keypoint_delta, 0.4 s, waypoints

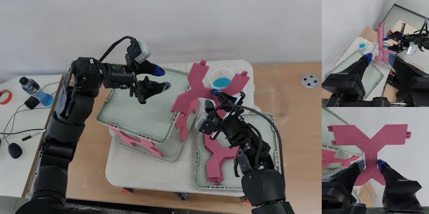R -25 689 400, -44 9 89, 53 -78 34, 32. L -129 589 407, 79 58 20, 32 -10 -94, 42. Camera 993, -20 86 48, 97 23 0

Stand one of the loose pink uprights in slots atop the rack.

R509478528482446490443491465 L499500500501500501500500501
